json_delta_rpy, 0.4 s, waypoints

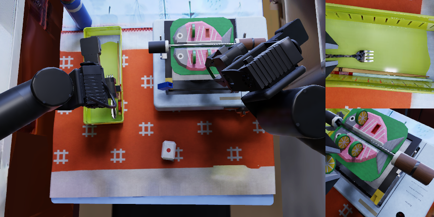R 439 -99 226, 27 24 -93, -76 -54 -36, 33. L 426 192 41, 15 2 -99, 16 -99 0, 19. Camera 230 11 843, 19 2 -98, 1 -100 -2

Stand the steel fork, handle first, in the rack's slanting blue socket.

{"right": {"position": {"x": 82.1, "y": -1.0, "z": 19.3}, "rotation": {"roll": 5.5, "pitch": 14.2, "yaw": -19.8}, "grip": 0.00}, "left": {"position": {"x": -1.7, "y": -2.2, "z": -1.7}, "rotation": {"roll": -0.2, "pitch": 0.2, "yaw": 0.0}, "grip": 0.17}}
